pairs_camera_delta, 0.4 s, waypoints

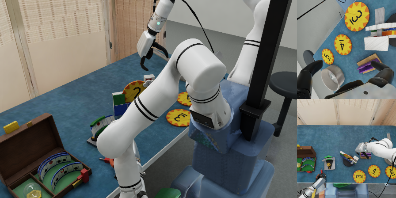R 37 -165 1216, 54 69 48, -83 52 19, 98, tips -1 72 143, -9 155 156, -18 81 95, -35 85 84, -51 84 72. L -127 212 994, -70 31 64, 42 -55 73, 28, tips 1 91 124, 20 117 157, 26 76 99, 42 76 86, 54 81 69. Camera 762, 0 -84 -55

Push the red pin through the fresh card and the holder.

R: rotation rx=+0.0 ry=+0.0 rz=+0.1 grip=+5 thumb thumb_x=+0 thumb_y=+0 thumb_z=+0 index index_x=+0 index_y=-1 index_z=+0 | L: position x=-17 y=+18 z=+24 rotation rx=-0.1 ry=-0.1 rz=+0.1 grip=+6 thumb thumb_x=+0 thumb_y=+0 thumb_z=-1 index index_x=+0 index_y=-1 index_z=+0
